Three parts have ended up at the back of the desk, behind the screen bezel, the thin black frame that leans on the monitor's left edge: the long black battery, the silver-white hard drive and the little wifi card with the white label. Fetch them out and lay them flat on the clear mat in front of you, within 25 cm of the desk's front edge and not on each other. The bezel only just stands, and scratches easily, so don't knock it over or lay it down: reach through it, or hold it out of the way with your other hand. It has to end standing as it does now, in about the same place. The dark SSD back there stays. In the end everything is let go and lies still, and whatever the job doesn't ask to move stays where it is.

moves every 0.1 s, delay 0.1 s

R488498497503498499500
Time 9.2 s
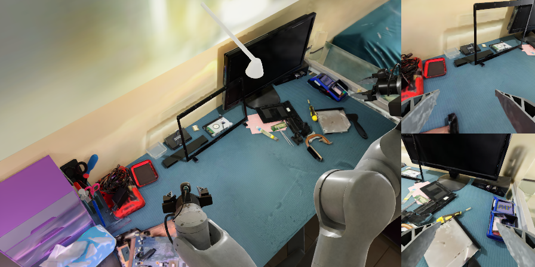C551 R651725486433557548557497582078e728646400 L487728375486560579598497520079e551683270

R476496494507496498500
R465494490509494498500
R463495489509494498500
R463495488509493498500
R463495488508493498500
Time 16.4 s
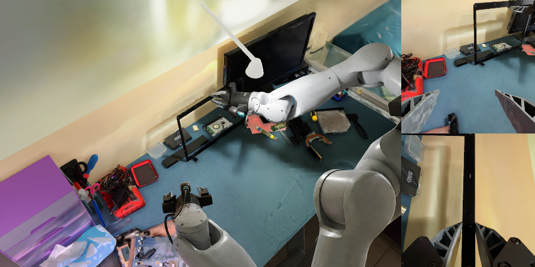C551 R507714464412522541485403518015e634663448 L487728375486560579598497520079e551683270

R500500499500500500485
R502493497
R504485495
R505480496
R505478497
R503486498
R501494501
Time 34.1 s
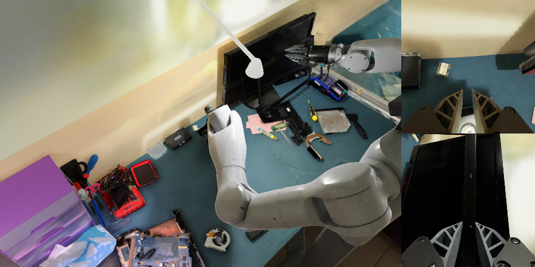C551 R580695506412522541485403519016e697648442 L510754463486579560585479548012e526697346

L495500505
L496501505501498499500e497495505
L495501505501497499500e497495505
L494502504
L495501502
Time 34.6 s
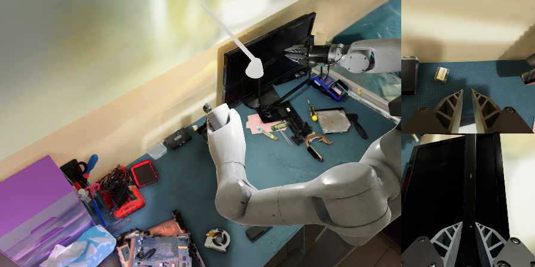C551 R580695506412522541485403519016e697648442 L509754465484578561583477551012e526697348

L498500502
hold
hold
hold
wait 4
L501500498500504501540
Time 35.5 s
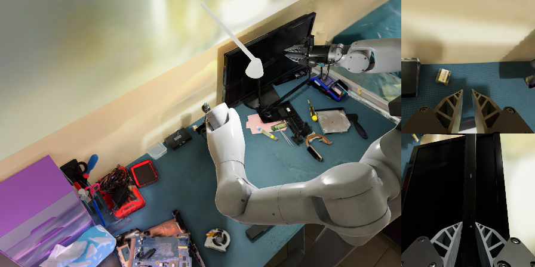C551 R580695506412522541485403519016e697648442 L508754466484578561583478551012e525696349

L502500496499508502540
L500501493498512503540
L501500493498516504534
L500501491497517505521
L499501490497517504508
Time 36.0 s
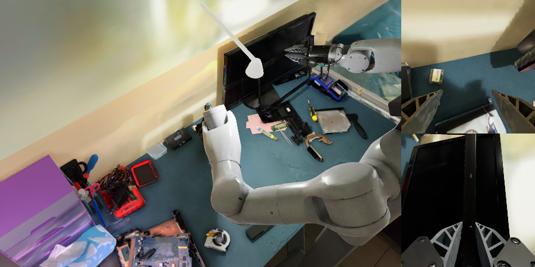C551 R580695506412522541485403519016e697648442 L511755464496579561594483529077e522691348

L499501491497517504500
L498502490496517505500
L500502491497517505500
L499501491497517504500
L499501491497517504500e492480506
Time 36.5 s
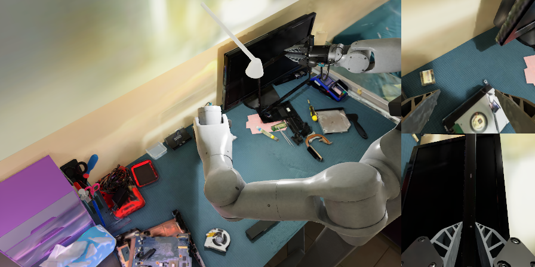C551 R580695506412522541485403519016e697648442 L514755460511582556599489496077e517683349

L498500492497517505500
L498501491497517505500
L499501492498517504500
L501501493498517504500
L502501493497517504500
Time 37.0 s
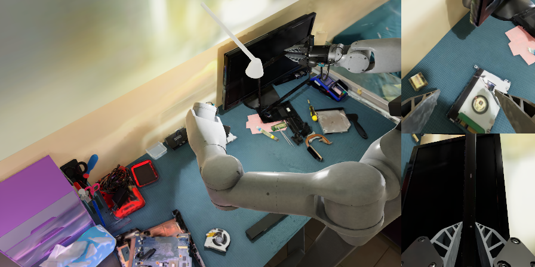C551 R580695506412522541485403519016e697648442 L515756455522585548593496465077e515676353

L503500494497517504500
L502500494498517504500
L502501494498518504500
L502501494497516504500
L502500497498509502500
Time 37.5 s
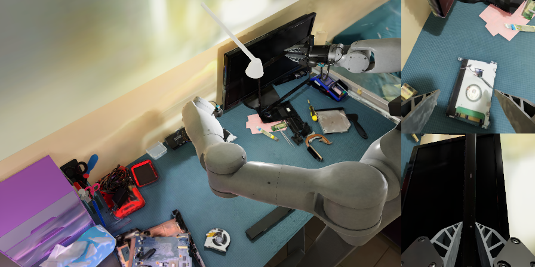C551 R580695506412522541485403519016e697648442 L517757452530589535577499437077e516671359

L501500497499508502500
L501501495499511503500
L502501496499512502500
L502501497498510502500
L501501497498509503500
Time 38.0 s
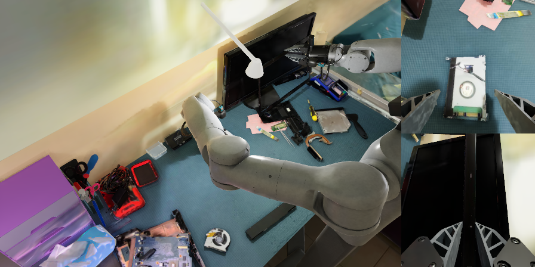C551 R580695506412522541485403519016e697648442 L518757449532591527565500424077e517670363

L502500499500506501500
hold
hold
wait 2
L501507503
L502513507
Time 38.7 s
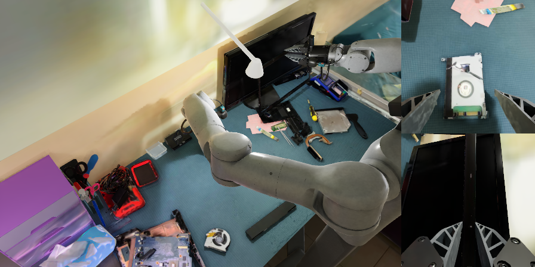C551 R580695506412522541485403519016e697648442 L518758450532591526560501420077e519670365

L505516506
L506516503
L504513502
L503510502
L501505501500500500460
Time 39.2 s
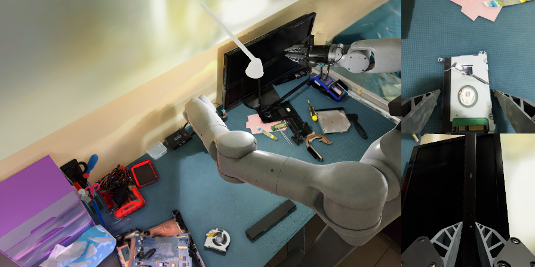C551 R580695506412522541485403519016e697648442 L520764452533591525560500420077e523673369

L501502500500500500460
L500501500500500500460
L500501500500500500460
L501501500500500500460
L503494498
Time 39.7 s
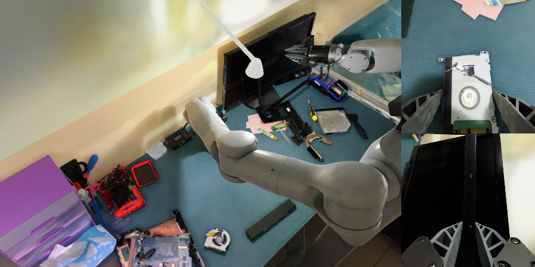C551 R580695506412522541485403519016e697648442 L520765452533591525560501420069e523673369

L505487495
L503481495
L502480496
L502487499
L501494501
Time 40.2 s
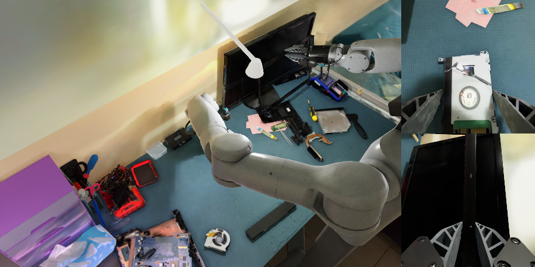C551 R580695506412522541485403519016e697648442 L522758449533591524560500420069e519670365

L500497502
L499498502
L499498502
L499498502
L499498502
L499498502
L500498501
L500498501
hold
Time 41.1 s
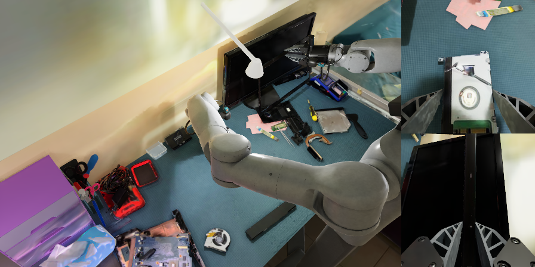C551 R580695506412522541485403519016e697648442 L522758449533591525560500420069e517669362

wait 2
L506499490500499500490
L511498479
L515498470499499500490
L516498468500498500490
L517498469
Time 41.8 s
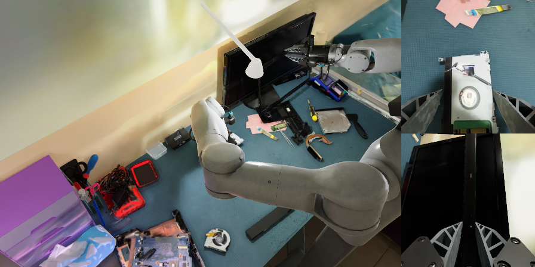C551 R580695506412522541485403519016e697648442 L527757440531591526563501422069e512668352

L517499467499499499490
L518499467499498499490
L518499467e494504466
L518499467500499500490e496505465
L518499467500498500490
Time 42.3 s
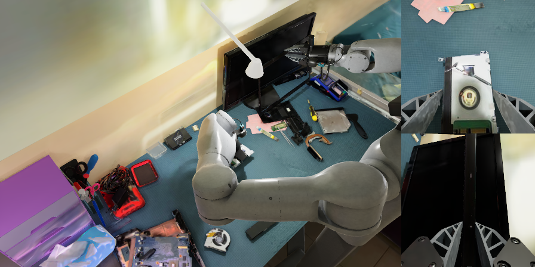C551 R580695506412522541485403519016e697648442 L535756424530591527565501424069e508667336

L518499467
L518499467500499499490
L518499466500498499490
L517500466
L518499466499498500490
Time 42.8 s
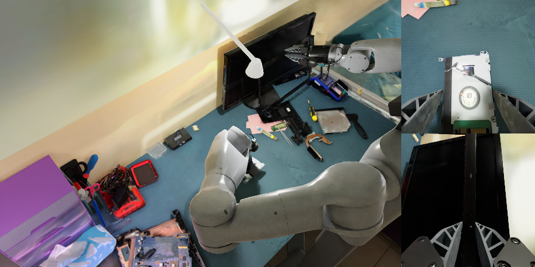C551 R580695506412522541485403519016e697648442 L544755408530591528567501426069e508666321

L519500465
L519500466499499499490
L511501479
L508508484e504504488
L508514484e504505489
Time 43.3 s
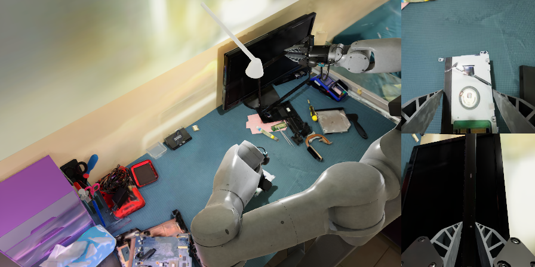C551 R580695506412522541485403519016e697648442 L550755396529591529569501427069e509664311

L510515482
L508511486
L507509488
L505509492
L503509494
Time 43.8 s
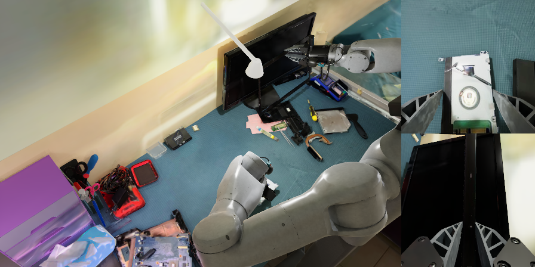C551 R580695506412522541485403519016e697648442 L553760391529591529569501428069e510666308

L502508496
L502508496
L503507497
L503507497
L503507497
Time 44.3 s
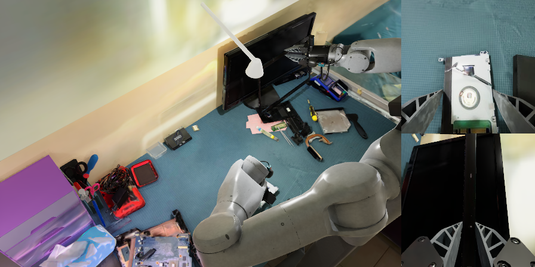C551 R580695506412522541485403519016e697648442 L553763390529591529569501428069e510666308

L502506497500500500514
L502503498500500500510
L502502498500500500508
L502502498
L502502498
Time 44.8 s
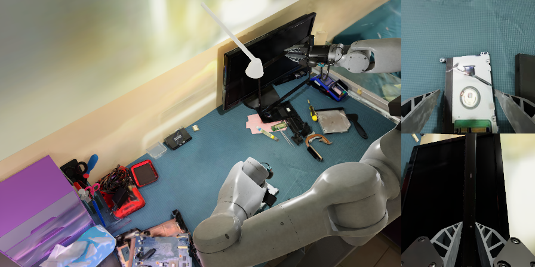C551 R580695506412522541485403519016e697648442 L553764390529591529569501428078e510667308

L502501498
L502501498
L502502498
L502502498
L502501498
L502501498
L502502498
L502502498
L502501498
L502501498
L502501498
L502501498
L502502498
L501502498
L501501498
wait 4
L498488500
L497474501500499500500
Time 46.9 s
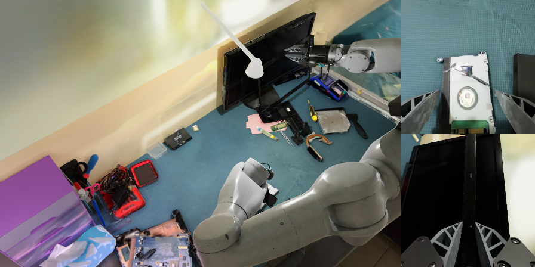C551 R580695506412522541485403519016e697648442 L554763388529591528569500428078e510666308

L487476516502494500500
L479485527503490500500
L476491530503488500500
L478494531504488500494
L477497531504488500494
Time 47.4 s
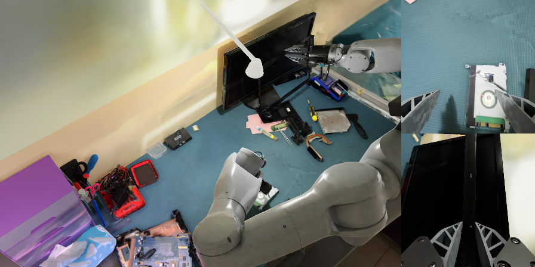C551 R580695506412522541485403519016e697648442 L545755399525590536580502441076e510665308

L478498531503488499500
L487499520502493500500
L487499520502493500494e501510506
L482499526503490499494
L478498532504488499500
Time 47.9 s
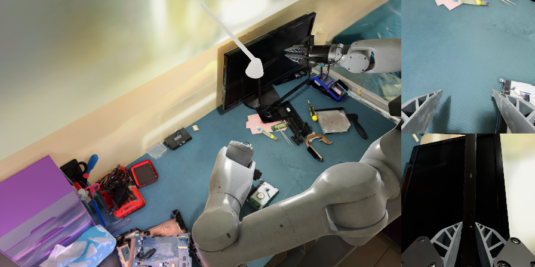C551 R580695506412522541485403519016e697648442 L536755412518588544590504456067e510669312

L487499519502493499500
L487499519502493499494
L482499526503489499494
L478498532503488500500
L488499520502493500500
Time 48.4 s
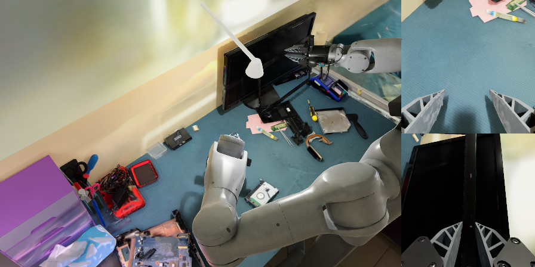C551 R580695506412522541485403519016e697648442 L526755424510586551596505473062e510673318

L488498520502493499494
L482498526503490499494
L478497532504488499500
L488499520502493499500
L488499520502493499494
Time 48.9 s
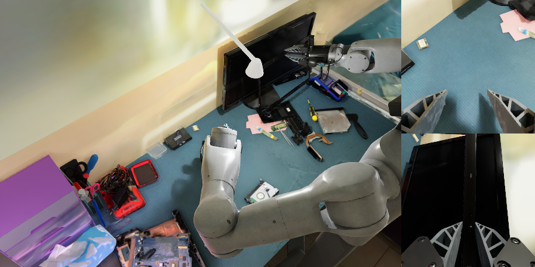C551 R580695506412522541485403519016e697648442 L519754435503583555599505488056e511678325

L482499526503489499494
L479498531503488499500
L488498520502493499500
L487498521502492499494
L481498527503489499494
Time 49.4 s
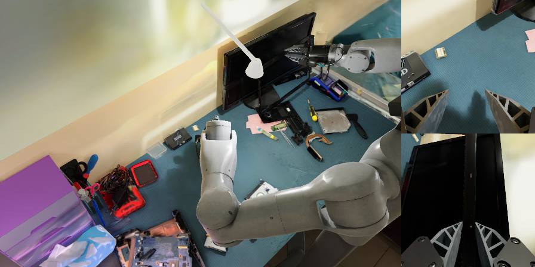C551 R580695506412522541485403519016e697648442 L510754445494581558600504505048e513682333

L480498532504488499500
L488497520503493499500
L489500519502493499500
L485503522503491499500
L487503524503491499500
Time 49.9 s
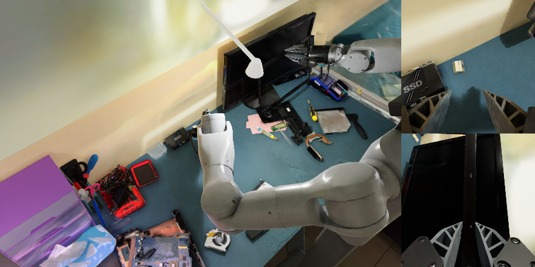C551 R580695506412522541485403519016e697648442 L501755457485579560598502522045e516686341

L489503519502493499500
L493500514502495499500
L494501511502496500500
L494502510502496500500
L495502509501497500500
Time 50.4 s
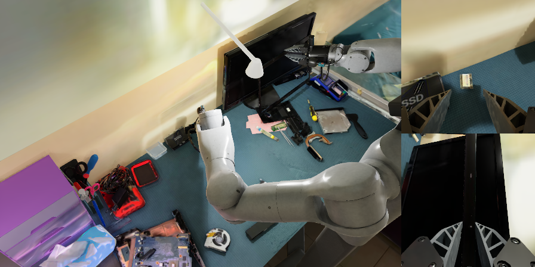C551 R580695506412522541485403519016e697648442 L497757463479577560595501531045e519688348

L496501508501497499500
L497500507
L497500507501498500500
L497500507
L498500507501498500500
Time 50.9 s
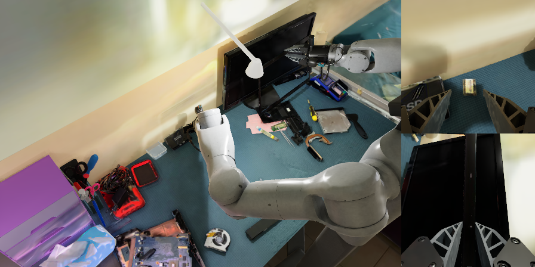C551 R580695506412522541485403519016e697648442 L495759465477577560594501535045e521689351

L498500505
L500499504
L500498503
L501498503
L500498502
